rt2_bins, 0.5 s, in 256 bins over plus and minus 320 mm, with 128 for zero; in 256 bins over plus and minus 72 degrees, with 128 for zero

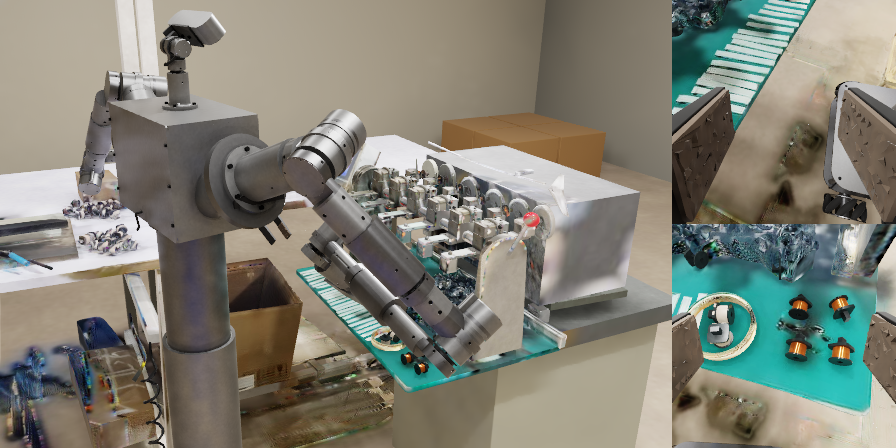R 330 -203 139, 73 4 -68, 5 -100 -1, 78. L 341 291 169, 16 -75 -64, -98 -21 0, 50. Camera -563 -1214 843, 55 76 -34, 81 -59 0

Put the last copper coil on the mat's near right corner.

0 127 128 131 128 127 131 0 128 128 128 128 128 128 91
